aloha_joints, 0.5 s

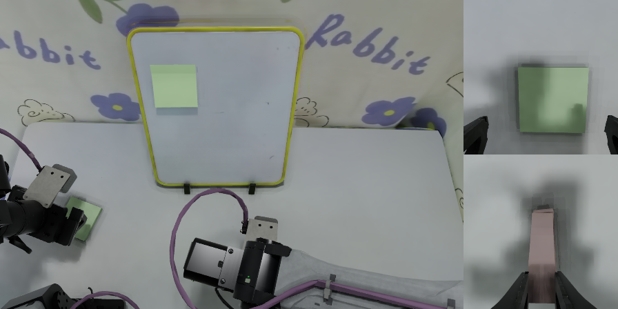R joints 75 97 62 -53 5 84, 86 -29 73, 8 -1 -100, -15 -99 -1, 18. L joints 21 63 30 -43 9 39, 193 356 67, 28 -6 -96, -32 -95 -3, 89. Camera 53 7 728, 38 1 -92, 2 -100 0
[0.368, 1.103, 0.524, -0.747, 0.161, 0.684, 0.99, 1.318, 1.701, 1.076, -0.928, 0.080, 1.470, 0.20]

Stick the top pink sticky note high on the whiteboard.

[0.376, 1.082, 0.598, -0.895, 0.166, 0.692, 1.00, 1.249, 1.618, 1.281, -1.172, 0.207, 1.352, 0.18]
